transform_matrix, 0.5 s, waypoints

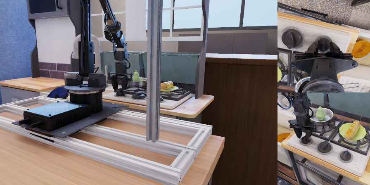R 242 69 34, -1 0 -100, -23 97 0, 28. Camera -412 -408 191, 84 50 -21, 52 -86 0
matrix: -0.974 -0.227 -0.007 0.242 -0.227 0.974 0.001 0.069 0.006 0.002 -1.000 0.034; gripper: 0.028

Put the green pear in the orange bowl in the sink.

matrix: -0.972 -0.233 -0.002 0.282 -0.233 0.972 -0.002 0.071 0.002 -0.002 -1.000 0.074; gripper: 0.035
